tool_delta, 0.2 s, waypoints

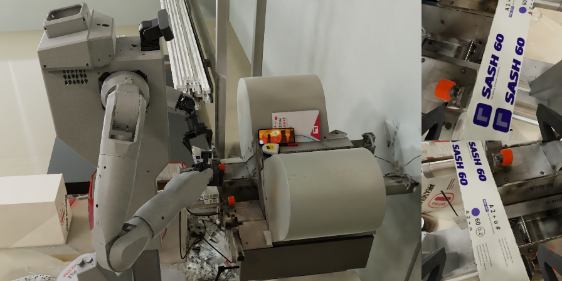R -12 1203 1475, 9 71 70, 99 -3 -10, 89. L -45 1214 1702, 29 73 -62, -92 3 -39, 89. Camera 1340, 0 56 83, 100 0 0

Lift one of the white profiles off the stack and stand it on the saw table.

R498510500504496493500 L500493500495497507500
